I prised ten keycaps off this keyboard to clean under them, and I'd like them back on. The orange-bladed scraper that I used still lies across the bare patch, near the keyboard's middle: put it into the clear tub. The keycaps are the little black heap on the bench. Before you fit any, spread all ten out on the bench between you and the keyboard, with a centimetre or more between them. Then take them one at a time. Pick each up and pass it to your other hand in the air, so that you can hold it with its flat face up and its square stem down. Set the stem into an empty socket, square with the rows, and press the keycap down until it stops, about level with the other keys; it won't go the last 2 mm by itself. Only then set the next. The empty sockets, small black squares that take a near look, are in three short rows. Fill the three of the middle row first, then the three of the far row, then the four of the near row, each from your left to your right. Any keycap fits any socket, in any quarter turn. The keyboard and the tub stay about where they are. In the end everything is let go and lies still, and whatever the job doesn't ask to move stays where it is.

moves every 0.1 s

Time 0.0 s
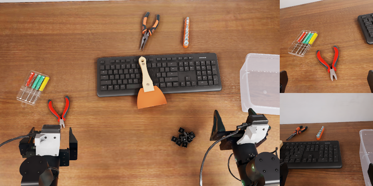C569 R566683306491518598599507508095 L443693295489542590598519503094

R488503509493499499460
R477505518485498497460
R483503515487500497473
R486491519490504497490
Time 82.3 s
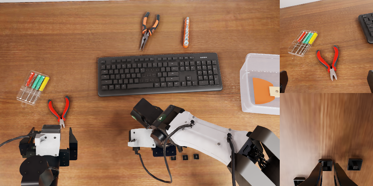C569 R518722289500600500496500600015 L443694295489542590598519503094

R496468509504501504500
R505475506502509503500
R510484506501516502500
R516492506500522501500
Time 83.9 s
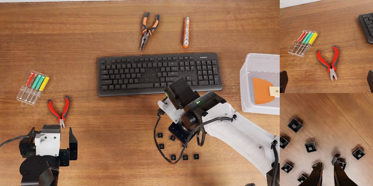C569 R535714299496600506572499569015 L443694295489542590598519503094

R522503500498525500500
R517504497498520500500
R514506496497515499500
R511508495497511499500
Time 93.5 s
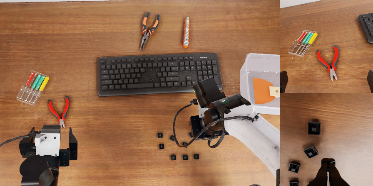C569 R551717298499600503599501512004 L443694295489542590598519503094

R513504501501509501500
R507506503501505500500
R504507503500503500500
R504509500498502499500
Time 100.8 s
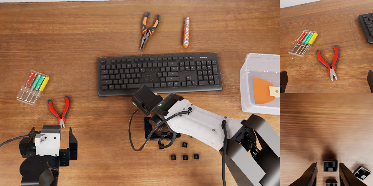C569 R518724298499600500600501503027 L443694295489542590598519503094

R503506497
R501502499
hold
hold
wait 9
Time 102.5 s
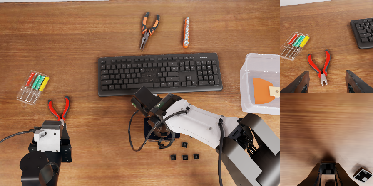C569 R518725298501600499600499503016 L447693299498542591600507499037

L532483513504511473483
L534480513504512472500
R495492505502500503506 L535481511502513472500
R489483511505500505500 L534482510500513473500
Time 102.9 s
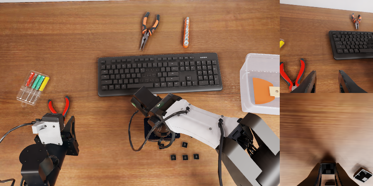C569 R518725298501600499600499503016 L456689303517537591598482489027

R489474510506499506500 L534480509499513473500
R490464510507498507500 L534478508498514473500
R491464507510493511500 L535478507498515473500
R491469507514488515500 L535478505498516473500
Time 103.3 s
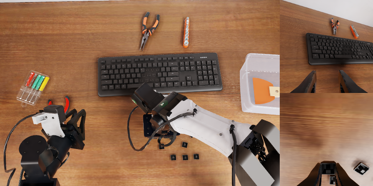C569 R516718300493600507600506506016 L464685306536532588588458479027

R495475502515485516500 L535480503496516474500
R500481495513483514500 L534481501495517475500
R500482494513482514500 L533481500493517476500
R500482495513482515500 L533481498492518476500
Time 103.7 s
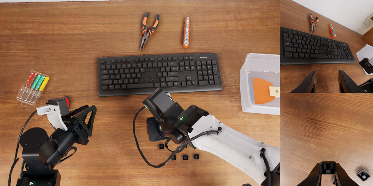C569 R514712301475594522595520523016 L472682308554526580572437471027

R499482495513481515500 L532481497492518476500
R499482494513481514500 L531482495492519477500
R498482493514481514500 L530484493490520478500
R497481493514481515500 L529485491489520479500
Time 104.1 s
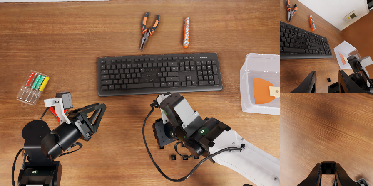C569 R514706301457585531586529542016 L480680308571519568552421468027

R497482492514480515500 L528486490488521481500
R497482491514480515500 L526486488487521482500
R496482490514480515500 L524488487487522483500
R496482490514479515500 L523489485487522483500
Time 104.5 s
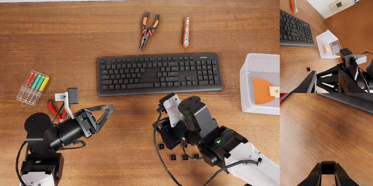C569 R514701300439571535573533560016 L486678305584513552531409472027

R495482489514479515500 L521492483485523485500
R495482488514479515500 L520494482483523486500
R495481487514478516500 L518494481484524488500
R495480487515478516500 L516496480484524489500
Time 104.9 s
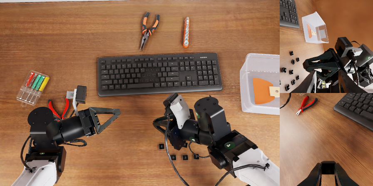C569 R513695300424555534557533575016 L490678302594507533514403482027

R495480485515478516500 L514497479484524491500
R495480484515478516500 L513498478483524492500
R495481484515478516500 L515497480486522493500
R496483483514478516500 L517497482489519494500
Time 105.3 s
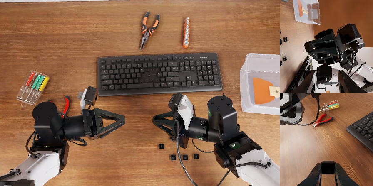C569 R512688300411536528538525589016 L494679297599503513504400494027

R497486482513478515500 L520498488491513496500
R497486481512478515500 L522500492491508498500
R498491482507483511500 L516500496492504499500
R498493482507483511500 L508500501495501500500
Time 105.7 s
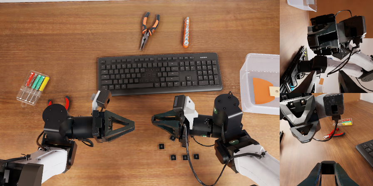C569 R511684298403519517520514597016 L500678293600501503501400499027

R498491485509483512500 L503499504497499500500
R496493486506485510500 L503499503
R495496485501487507500 L503499503
R494497486499490505500 L503499503
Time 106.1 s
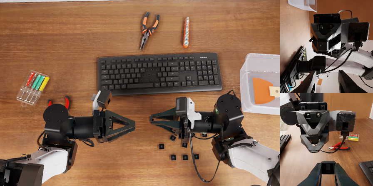C569 R509680297400507507507503600016 L500679293600501503501400502027

R494497488499491504500 L502499503
R493497489499492504500 L501498502
R493496490500492504500 L500499501
R493496491499493503500 L500499501
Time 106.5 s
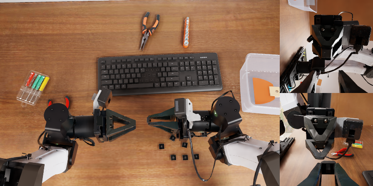C569 R508679296400502502502500600016 L500678294600501504501400502027

R495498493498494502500
R497497494498496501500
R498498496498497500500
R498497496
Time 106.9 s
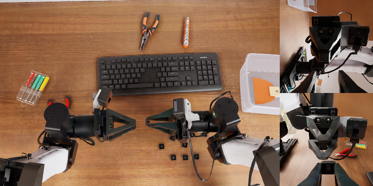C569 R507679295400501500500502600016 L500678294600501504501400502027

R499496496
R499495496501497501500
R499495497
R499495498
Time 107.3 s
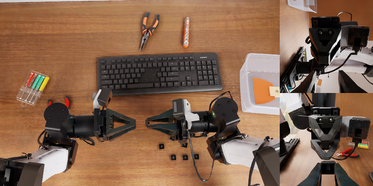C569 R507679294400501498498503600016 L500678294600501504501400502027

R499496500
R500496500
R500497500
R500498500
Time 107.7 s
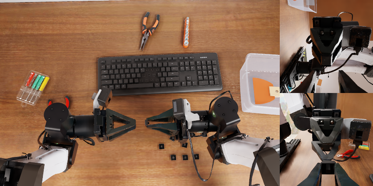C569 R507678294400501497497502600016 L500678294600501504501400502027

hold
hold
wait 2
L506500501
L510500501
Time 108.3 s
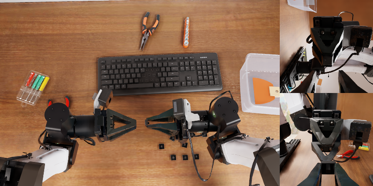C569 R507678294400501497497502600016 L501678294600501503501400501027

L510500502
L508499503
L508499504
L509499504
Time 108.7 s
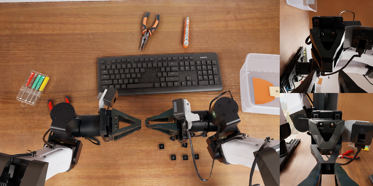C569 R507678294400501497497502600016 L504678294600501502501400501027

L508499504
L507499503
L507499502
L505500502
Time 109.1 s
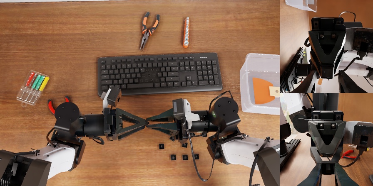C569 R507678294400501497497502600016 L507678294600501502501400501027

L503500502
L502499502
L501499501
L501499501500500500495
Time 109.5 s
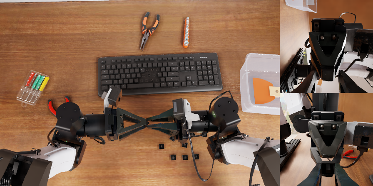C569 R507678294400501497497502600016 L507678295600501503501400501026

L501499501500500500495
L501499501500500500494
L500500500500500500494
L500500500500500500494
